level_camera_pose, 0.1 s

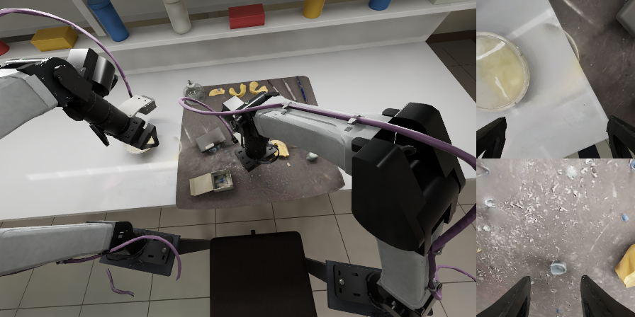R 18 526 224, 1 100 -2, 85 1 52, 39. L -300 419 266, 7 99 15, 91 0 -42, 79. Camera 557, -6 91 42, 100 7 0
R504632306501600498585501552039 L425605316507599515591500458079

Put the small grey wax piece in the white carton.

R505633306501600498585500552038 L425605316507599515591500458080
